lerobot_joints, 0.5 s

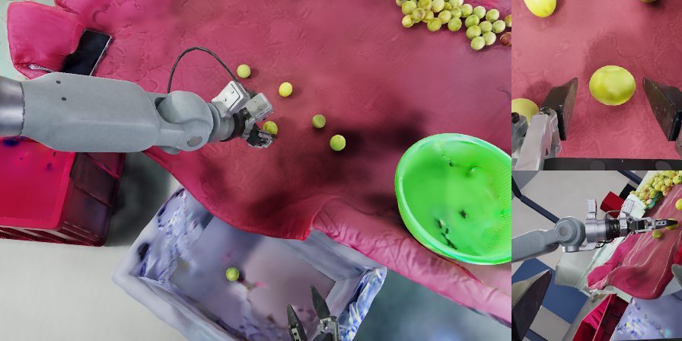R joints -112 70 35 118 65 -10 -49, 288 -107 449, 72 67 17, 49 -32 -81, 101. L joints -39 -58 106 -90 -114 12 -11, 621 78 336, 50 -35 -79, -57 -82 0, 56. Camera 238 -53 1166, 31 14 -94, 37 -93 -1
{"right_j1.pos": -112.4, "right_j2.pos": 69.7, "right_j3.pos": 35.4, "right_j4.pos": 117.9, "right_j5.pos": 65.2, "right_j6.pos": -9.9, "right_j7.pos": -49.0, "right_grip.pos": 100, "left_j1.pos": -39.2, "left_j2.pos": -58.3, "left_j3.pos": 106.1, "left_j4.pos": -89.5, "left_j5.pos": -114.1, "left_j6.pos": 12.0, "left_j7.pos": -11.4, "left_grip.pos": 56}

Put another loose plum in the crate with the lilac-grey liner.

{"right_j1.pos": -112.4, "right_j2.pos": 69.7, "right_j3.pos": 35.4, "right_j4.pos": 117.9, "right_j5.pos": 65.2, "right_j6.pos": -9.9, "right_j7.pos": -49.0, "right_grip.pos": 100, "left_j1.pos": -40.4, "left_j2.pos": -56.8, "left_j3.pos": 106.0, "left_j4.pos": -91.7, "left_j5.pos": -114.0, "left_j6.pos": 11.8, "left_j7.pos": -11.0, "left_grip.pos": 30}
